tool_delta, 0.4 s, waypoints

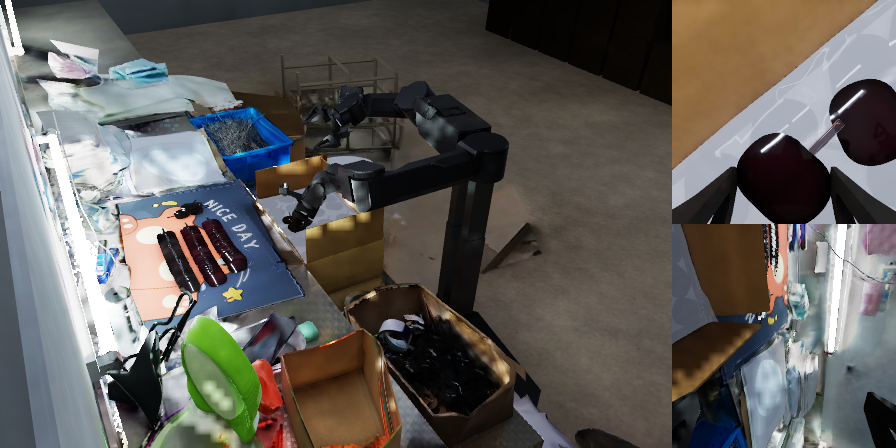R -81 879 1801, -87 37 -34, -35 -93 -12, 99. L -123 1091 1592, -45 89 3, 19 7 98, 57. Camera 1116, 0 56 83, 100 0 0

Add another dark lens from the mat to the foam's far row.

R501502499500500500501 L492509507499497501515
